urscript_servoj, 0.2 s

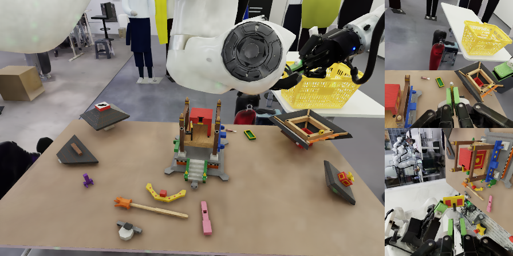R joints 9 -5 -18 -110 56 82 -20, 481 -250 375, -17 86 -48, 9 -47 -88, 12. L joints -26 -2 -32 -113 74 144 -115, 447 -142 356, 85 -28 -44, -11 -92 38, 6. Camera -101 18 577, 82 1 -57, 3 -100 2
servoj([0.1489, -0.0951, -0.3090, -1.9209, 0.9816, 1.4245, -0.3544]) # right
rq_move(219) # right
servoj([-0.4541, -0.0272, -0.5552, -1.9671, 1.2980, 2.5105, -2.0149]) # left
rq_move(238) # left

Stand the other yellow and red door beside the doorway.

servoj([-0.4405, -0.1124, -0.5246, -2.0807, 1.2842, 2.6003, -1.9778]) # left
rq_move(254) # left
